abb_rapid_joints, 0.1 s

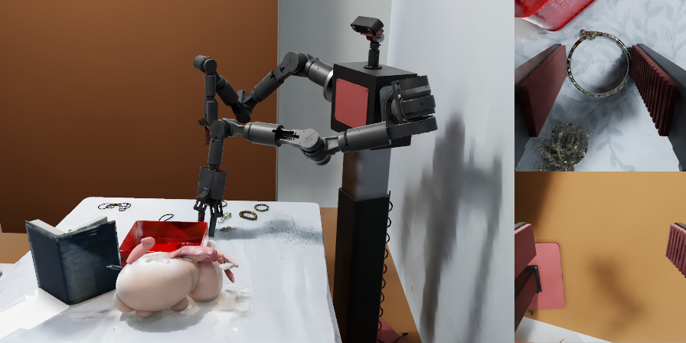R joints -70 60 126 -112 44 143 15, 443 -447 136, 1 -3 -100, -1 -100 3, 86. L joints 7 105 -60 -21 -27 87 -80, 615 95 15, 19 10 -98, 49 -87 0, 46. Camera 1024 1738 847, -32 -88 -34, -94 34 0
T_ROB_R: MoveAbsJ [-70.0,59.8,125.8,-111.6,43.6,142.6,14.8], vmax, fine, tool0;
T_ROB_R: g_MoveTo 85.6;
T_ROB_L: MoveAbsJ [6.8,105.5,-60.2,-20.9,-27.3,86.9,-79.8], vmax, fine, tool0;
T_ROB_L: g_MoveTo 46.0;

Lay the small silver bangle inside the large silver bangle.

T_ROB_L: g_MoveTo 36.9;
